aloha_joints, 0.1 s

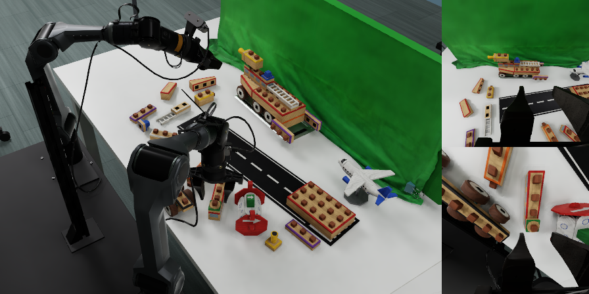R joints 33 94 -63 0 65 -14, 242 -141 88, -2 -3 -100, 73 -68 0, 54. L joints -34 88 -84 35 47 -46, 414 139 291, 80 -3 -60, -2 -100 3, 58. Camera -192 -832 994, 41 62 -67, 84 -55 0
[-0.585, 1.543, -1.466, 0.605, 0.812, -0.807, 0.58, 0.584, 1.645, -1.099, -0.001, 1.131, -0.252, 0.54]

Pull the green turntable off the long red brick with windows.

[-0.585, 1.543, -1.466, 0.605, 0.812, -0.807, 0.57, 0.583, 1.641, -1.102, 0.004, 1.119, -0.261, 0.55]
